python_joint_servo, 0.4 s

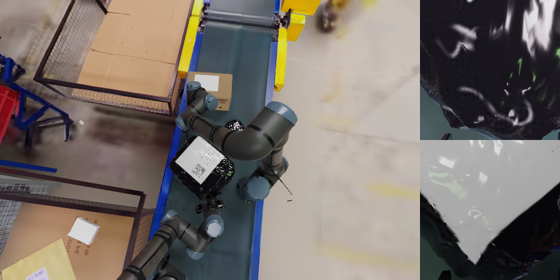R joints -76 -111 -108 -79 118 -150, 425 -207 457, -51 36 -78, 43 89 13, 88. L joints -158 -86 -142 -32 103 -47, 73 -75 455, 27 -9 -96, -35 -94 -2, 87. Camera 103 -99 1594, 22 -14 -97, -54 -84 0
right.servo_j([-1.329, -1.937, -1.877, -1.384, 2.057, -2.620])
right.gripper.move(0.088)
left.servo_j([-2.761, -1.496, -2.475, -0.553, 1.797, -0.816])
left.gripper.move(0.087)

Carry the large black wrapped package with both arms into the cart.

right.servo_j([-1.326, -1.945, -1.894, -1.359, 2.060, -2.617])
right.gripper.move(0.087)
left.servo_j([-2.755, -1.515, -2.483, -0.525, 1.795, -0.810])
